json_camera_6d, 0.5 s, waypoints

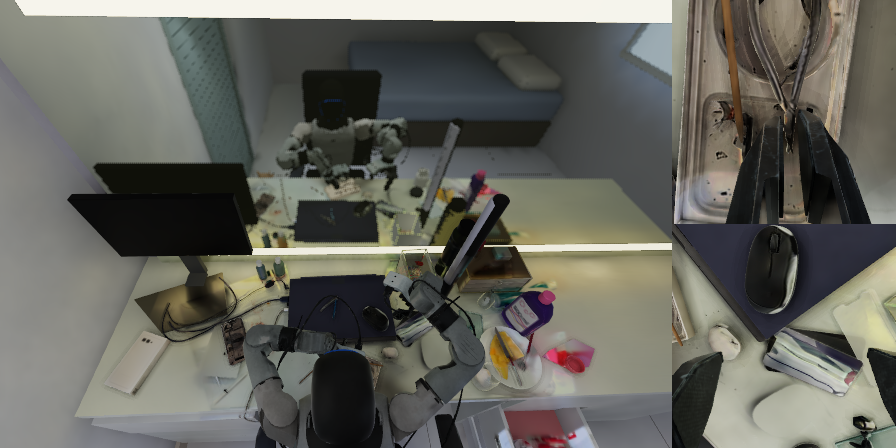R 196 245 883, -23 52 82, 55 -63 56, 82. L 30 443 900, 40 69 60, -26 71 -65, 6. Camera 995, 2 -65 -76
{"right": {"position": [0.196, 0.245, 0.883], "rotation": [-0.805, -0.577, 0.139, 0.545, -0.628, 0.556], "gripper": 0.082}, "left": {"position": [0.030, 0.443, 0.900], "rotation": [0.880, -0.102, -0.464, -0.261, 0.712, -0.652], "gripper": 0.006}}

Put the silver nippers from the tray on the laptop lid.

{"right": {"position": [0.196, 0.245, 0.884], "rotation": [-0.804, -0.577, 0.141, 0.547, -0.626, 0.557], "gripper": 0.082}, "left": {"position": [0.028, 0.430, 0.887], "rotation": [0.883, -0.094, -0.460, -0.261, 0.716, -0.647], "gripper": 0.000}}
